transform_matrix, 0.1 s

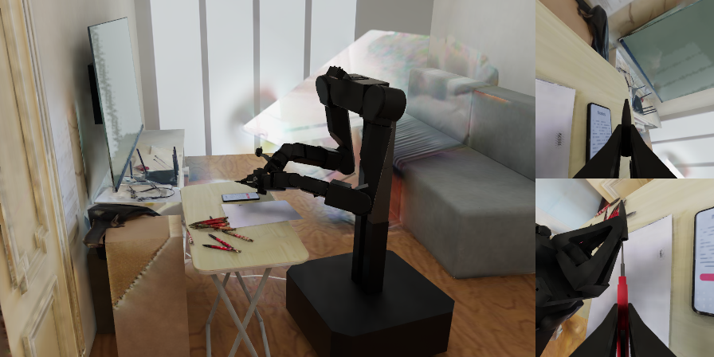R 347 -106 103, 71 49 -50, 9 -77 -64, 9. L 444 -92 111, 67 -71 -19, -20 -42 88, 9. Camera 988 1685 803, -32 -88 -34, -94 34 0
right matrix: 0.694 0.085 0.715 0.347 -0.413 -0.766 0.493 -0.106 0.590 -0.637 -0.497 0.103; gripper: 0.009
left matrix: 0.710 -0.203 0.674 0.444 0.557 -0.424 -0.714 -0.092 0.431 0.883 -0.188 0.111; gripper: 0.009

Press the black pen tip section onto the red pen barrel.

right gripper: 0.000
left matrix: 0.708 -0.210 0.674 0.436 0.558 -0.419 -0.716 -0.091 0.433 0.883 -0.179 0.110; gripper: 0.000
